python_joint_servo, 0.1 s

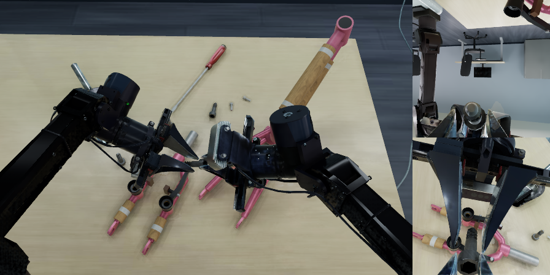R joints 32 77 70 -28 -37 -35, 277 -12 259, 21 86 -47, 98 -16 15, 19. L joints -23 101 94 -67 62 -106, 285 22 244, -23 -87 -44, 97 -25 -2, 26. Camera -11 -6 849, 50 0 -86, 0 -100 0
right.servo_j([0.552, 1.342, 1.224, -0.497, -0.645, -0.618])
right.gripper.move(0.019)
left.servo_j([-0.407, 1.767, 1.642, -1.176, 1.078, -1.857])
left.gripper.move(0.026)

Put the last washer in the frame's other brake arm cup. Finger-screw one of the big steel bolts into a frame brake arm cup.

right.servo_j([0.537, 1.324, 1.225, -0.506, -0.664, -0.624])
right.gripper.move(0.000)
left.servo_j([-0.395, 1.775, 1.662, -1.221, 1.069, -1.824])
left.gripper.move(0.028)
